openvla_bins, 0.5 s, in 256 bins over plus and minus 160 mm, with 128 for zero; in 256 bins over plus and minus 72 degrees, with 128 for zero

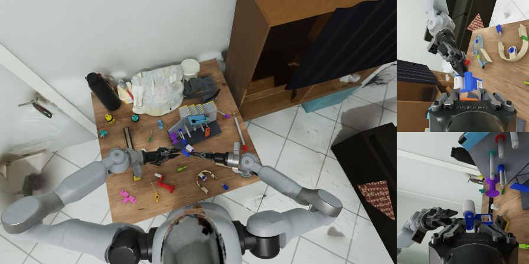R -39 108 1103, -97 -13 20, 18 14 97, 16. L -99 105 1092, 86 -7 51, -33 68 66, 35. Camera 1264, -1 -36 -93

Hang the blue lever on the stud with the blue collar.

128 128 128 128 128 128 0 117 129 122 128 128 128 88
